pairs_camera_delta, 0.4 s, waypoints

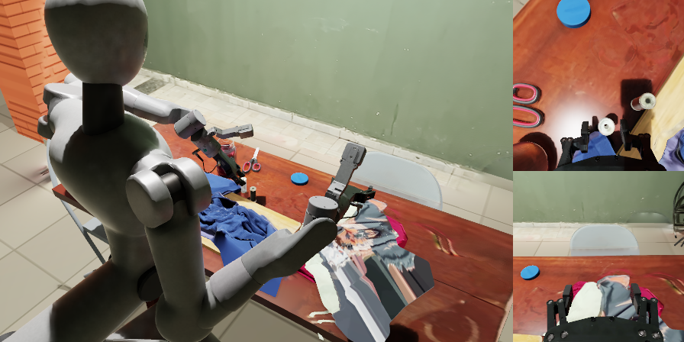R 247 38 1051, 47 -25 85, 87 30 -40, 70. L -52 22 1381, 59 62 51, 8 59 -81, 38. Camera 891, 0 -81 -59

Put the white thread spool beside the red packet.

L: position x=+3 y=+17 z=+12 rotation rx=-0.2 ry=-0.1 rz=+0.3 grip=-5
